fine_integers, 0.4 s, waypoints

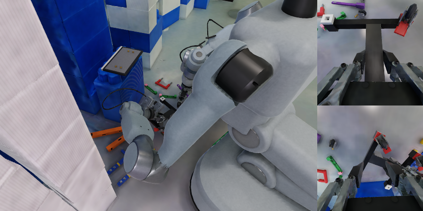R 333 -11 188, 14 13 -98, -47 88 5, 49. L 365 67 105, 0 -71 -71, -100 0 -1, 34. Camera -143 566 1000, 50 -44 -75, -66 -75 0
33332,-1139,18794,-7165,28799,1421,4906,36505,6675,10459,17549,-17667,7326,3393

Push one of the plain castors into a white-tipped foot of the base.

40878,-13433,10362,-2398,31678,170,4986,36505,6667,10465,17544,-17668,7330,0
